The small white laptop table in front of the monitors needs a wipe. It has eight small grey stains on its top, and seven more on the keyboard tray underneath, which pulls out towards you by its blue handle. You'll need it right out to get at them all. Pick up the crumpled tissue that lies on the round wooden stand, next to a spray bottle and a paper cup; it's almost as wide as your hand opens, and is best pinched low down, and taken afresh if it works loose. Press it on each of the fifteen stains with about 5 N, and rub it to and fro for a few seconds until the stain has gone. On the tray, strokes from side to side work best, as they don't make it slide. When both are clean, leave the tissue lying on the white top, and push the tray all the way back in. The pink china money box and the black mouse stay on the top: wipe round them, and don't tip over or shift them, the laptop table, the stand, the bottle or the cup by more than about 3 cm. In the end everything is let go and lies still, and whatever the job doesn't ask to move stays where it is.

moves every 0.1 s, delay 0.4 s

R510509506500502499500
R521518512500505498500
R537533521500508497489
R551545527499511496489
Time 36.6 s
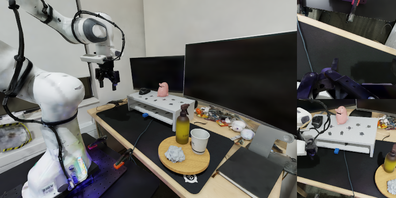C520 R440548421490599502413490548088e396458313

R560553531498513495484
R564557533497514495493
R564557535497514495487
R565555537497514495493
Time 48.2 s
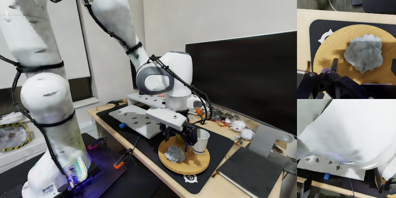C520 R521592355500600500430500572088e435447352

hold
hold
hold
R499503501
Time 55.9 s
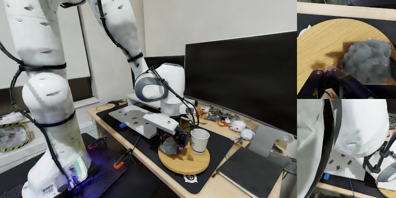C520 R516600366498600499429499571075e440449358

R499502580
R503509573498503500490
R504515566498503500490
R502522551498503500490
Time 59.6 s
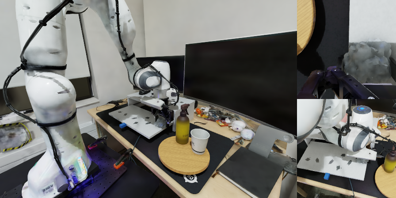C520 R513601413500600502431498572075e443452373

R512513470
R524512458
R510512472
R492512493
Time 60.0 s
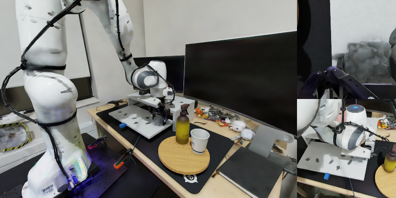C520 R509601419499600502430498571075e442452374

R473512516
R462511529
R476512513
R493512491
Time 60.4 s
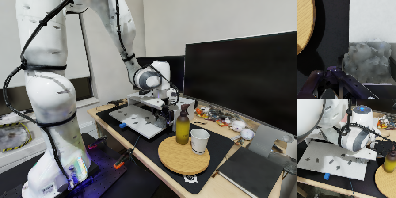C520 R513601413500600502431498572075e443452373

R487512486
R474511491
R459511498
R446511504
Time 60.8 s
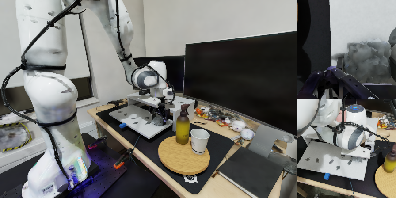C520 R509601420499600502430498571075e442452374

R436511509
R431511510
R453511495
R478511478
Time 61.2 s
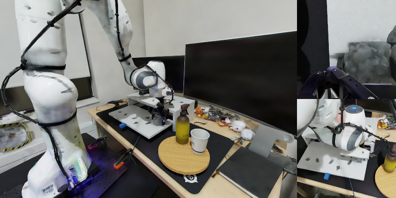C520 R507601420500600503430498572075e441452374

R501512462
R515511452
R502512467
R485512487
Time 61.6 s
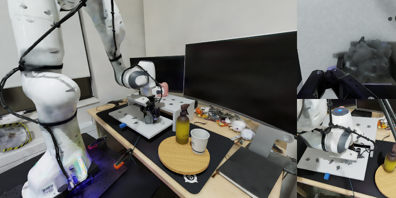C520 R495601425500600503430498572075e437450373

R466512508
R456511521
R469511506
R488511486
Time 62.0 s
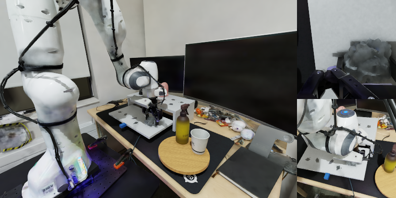C520 R499601419500600503431498572075e437450371

R507512466
R520511454
R506511468
R487511488
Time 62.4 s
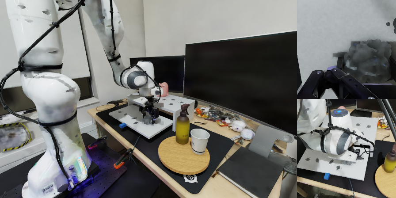C520 R494601424500600503430498572075e436450372

R468511510
R457511523
R460511520
R467511510
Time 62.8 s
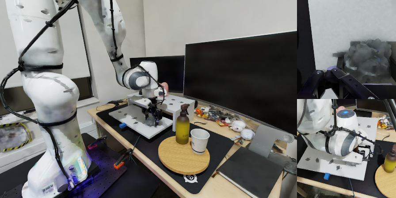C520 R498601419500600502431498572075e437450371

R477511499
R484511493
R485511492
R486511492
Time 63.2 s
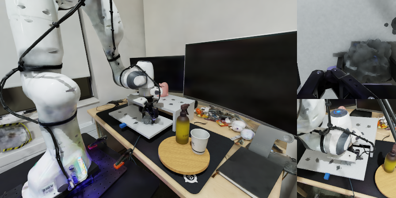C520 R493601425500600503431498572075e436450372

R486511492
R486511492
R496511479
R506511467
R490511472
R473511478
R454511488
R439510494
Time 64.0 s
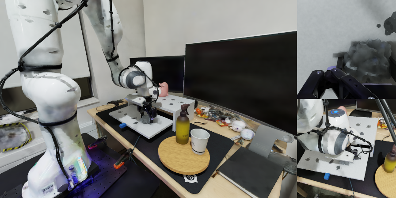C520 R491601426499600503430498572075e435450373

R428510499
R424510501
R449511488
R477511473
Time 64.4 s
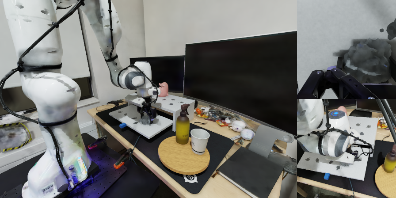C520 R490601424500600503431498572075e434449371

R502511459
R516511450
R503511465
R485511485
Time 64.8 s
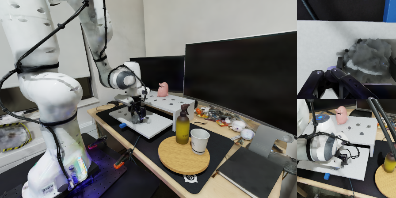C520 R476601428500600502430498572075e430447369

R467511506
R456510519
R470510505
R489511486
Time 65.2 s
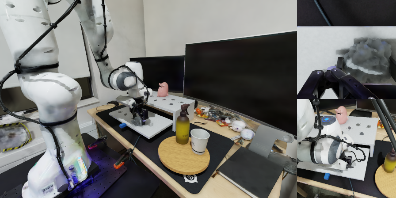C520 R479601421500600502432498573075e430447367

R510511466
R522511455
R508511469
R488511488
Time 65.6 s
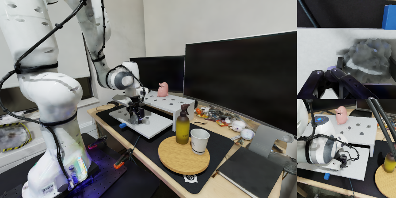C520 R474601426500600502431498572075e429447367

R468511508
R457510521
R472510506
R491510487
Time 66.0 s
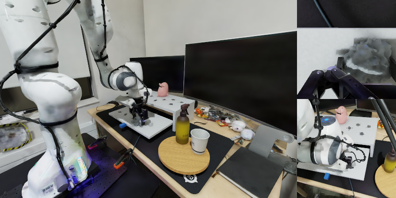C520 R479601421500600502431498573075e430447366

R511511468
R523510457
R509510471
R489511489
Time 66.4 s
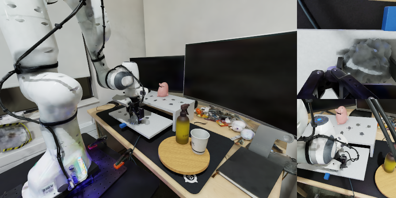C520 R474601426500600502431498572075e429447367

R492502505
R504494513
R535494524
R563495533
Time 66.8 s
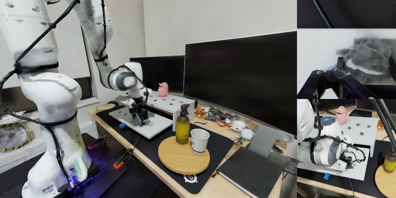C520 R479601421500600502431498573075e430447366

R561508527
R549523516
R517526515
R493520520
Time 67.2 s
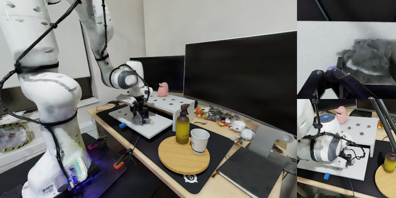C520 R482599425500600502431498572075e431448368

R476511530
R463512535
R478512516
R498513493
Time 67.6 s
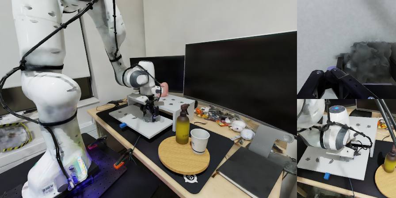C520 R495601430500600501431499572075e437451376

R518512472
R530512460
R515512474
R494512493
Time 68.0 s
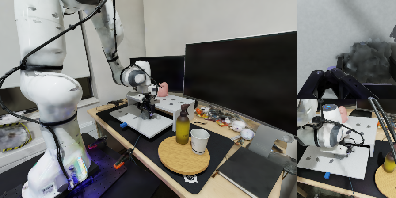C520 R490601439500600502429498571075e437452379

R473512514
R462511526
R465512523
R474512514
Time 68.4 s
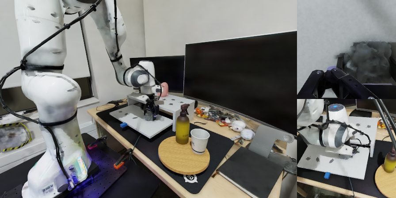C520 R496601434500600502431498572075e438452378

R485512503497501500490
R492512497497501499490
R493511496497501499490
R493511496497501499490
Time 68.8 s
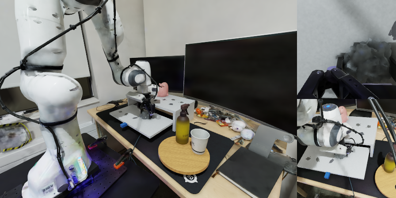C520 R489601441500600503430498571075e437452379

R493511496497501499490
R494511496497501499490
R507512487497501499490
R521512478
R531512467
R540513457
R520513474
R496513496
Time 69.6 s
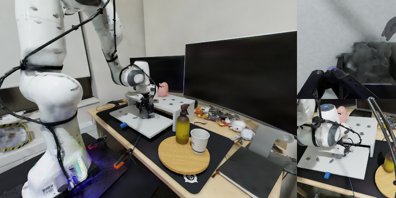C520 R488601442500600503430498572075e436452379

R474513516
R463512528
R477512512
R497513491
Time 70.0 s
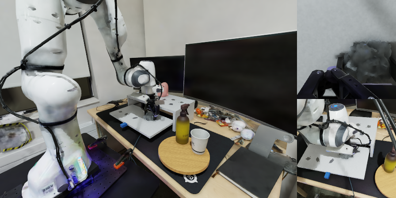C520 R497601435501600503431499572075e438452378

R489512485497501500490
R472511488497501500490
R454511492497501500490
R437511495497501500490
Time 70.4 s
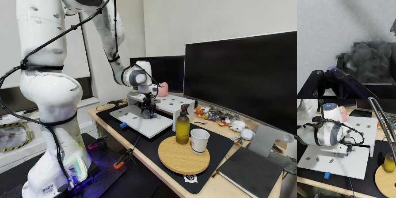C520 R491601441500600503430498571075e437452380

R425511497
R421511497
R448511483
R476512469
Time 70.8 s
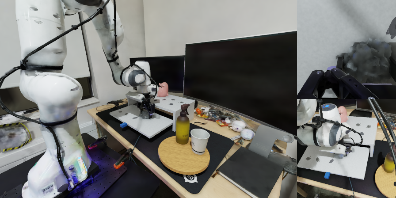C520 R488601442500600502430498571075e436452380

R504512456
R519511447
R506512463
R488512483
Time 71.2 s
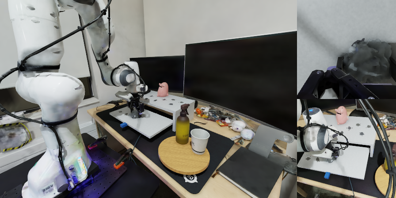C520 R472601445500600502430498571075e431450378

R469512505
R458512518
R473512504
R493512485
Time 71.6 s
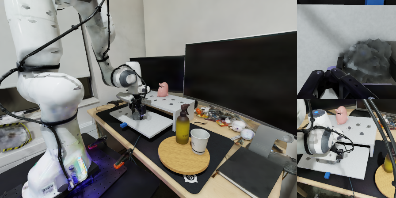C520 R476601438500600502431498572075e431449375

R515512467
R527511455
R513512469
R492512487
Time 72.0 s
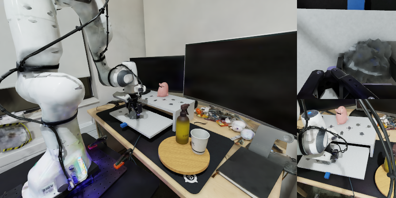C520 R470601442500600502430498571075e430449376

R472512507
R460511519
R475512505
R495512487
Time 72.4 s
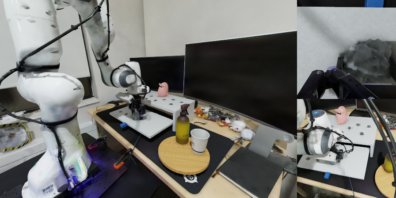C520 R476601438500600502431498572075e431449375

R517512468
R529511457
R512511472
R488512491
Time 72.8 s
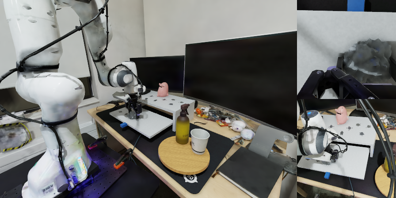C520 R470601442499600502430498571075e430449376

R465512512
R452511526
R444512535
R444512538
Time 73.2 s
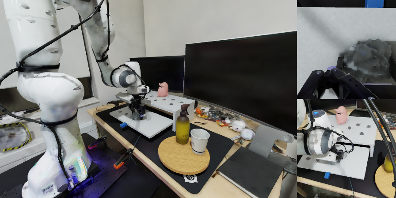C520 R475601438500600502431498572075e431449375

R448513539
R451513538
R474513515497501499490
R497513493497501499490
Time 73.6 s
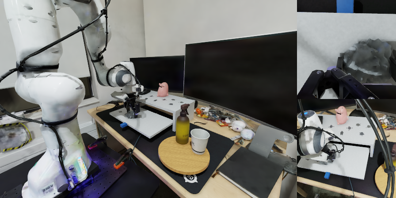C520 R467601444500600502430498572075e429449376

R518513472497501499490
R530512459497501499490
R527512460497501499490
R519513464497500499490
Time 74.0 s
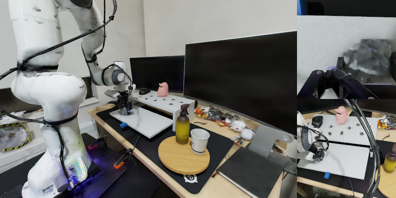C520 R453601457499600503430497571075e427450381

R507512472497500499490
R500512477
R499512479
R499511479
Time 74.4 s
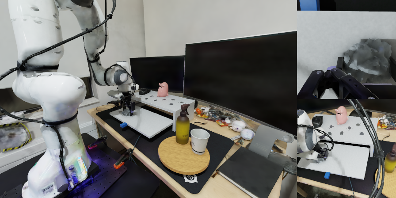C520 R459601453500600503431498572075e428450380

R499511479
R499511479
R487511490
R476512500
R465512511
R456512522
R473513506
R497513486497500499490
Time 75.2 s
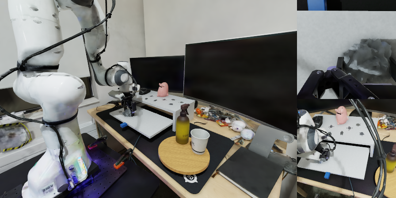C520 R461601452500600503431498573075e428450380

R520512467497500499490
R531512455497501499490
R517512468497500499490
R496512485497500499490
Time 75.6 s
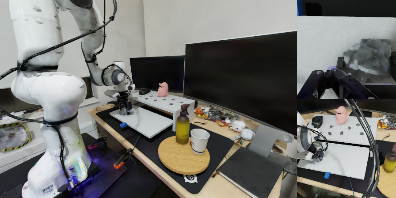C520 R452601457500600503430497572075e427451381

R475512504
R464512517
R478512504
R498512486
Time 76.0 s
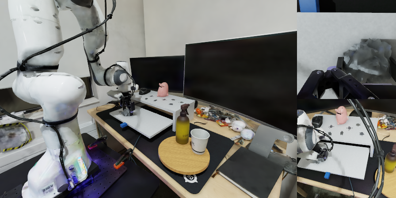C520 R458601453500600503431498572075e428450380

R518512468497501499490
R530511456497501499490
R512512471497500499490
R488512491
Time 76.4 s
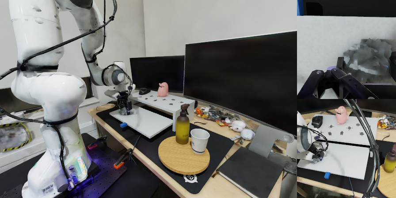C520 R453601457500600503430498572075e427451382

R464512513
R449512527
R441513537
R441514541497500499490
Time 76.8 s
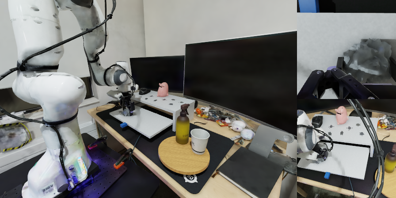C520 R458601453500600503431498573075e428450380

R469514519497501499490
R496514495497501499490
R520514473497501499490
R532513460497501499490
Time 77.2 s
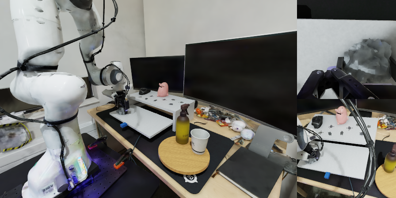C520 R446601462500600503430497571075e426451383

R518513472497501499490
R499514487497501499490
R478514505497500499490
R466513517
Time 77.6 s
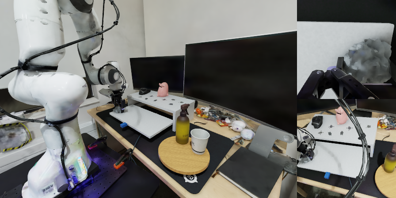C520 R440601467499600503430497571075e424452386

R479513505
R499514487497500499490
R520513469497501499490
R531513457497501499490
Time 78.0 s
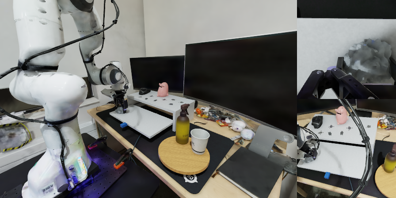C520 R444601465499600503431498572075e425452385

R518513469497500499490
R499513486
R478513504
R466513517
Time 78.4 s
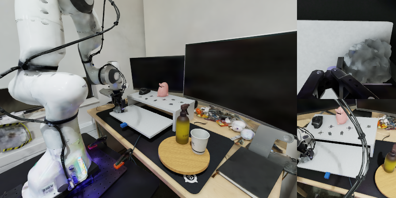C520 R442601467499600503430497572075e425452387

R479513504
R498513487
R519513468497501498490
R531513456497502498490
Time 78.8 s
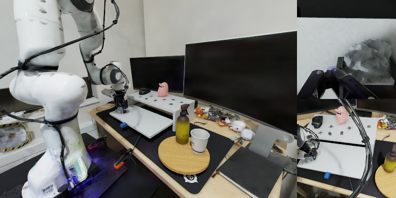C520 R444601465499600502430498572075e425452386

R518513469497501498490
R499513486
R479513504
R467513517
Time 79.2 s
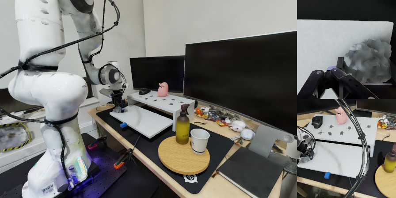C520 R442601467499600503430498572075e425452387

R469513515
R478514509
R489514501
R495514497
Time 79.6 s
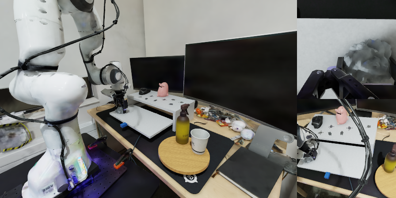C520 R444601465499600502431498572075e425452386

R496513496
R496513496
R496513496
R496513496
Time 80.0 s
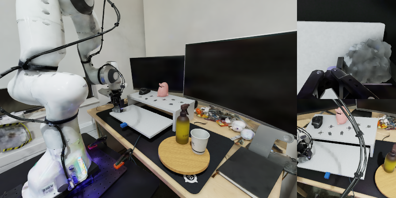C520 R438601469499600502430498571075e424453388

R496495497
R496477498
R496451500
R498426501
R502415501
R505414500
R524436500501498499490
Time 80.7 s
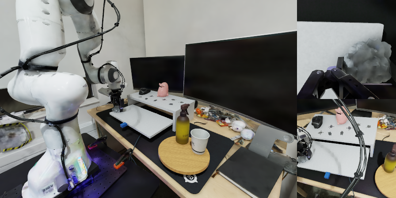C520 R438600470499600501430499571075e424452386

R542459502500494500490
R564483505500490500490
R579497509499488500490
R583505512499487500490
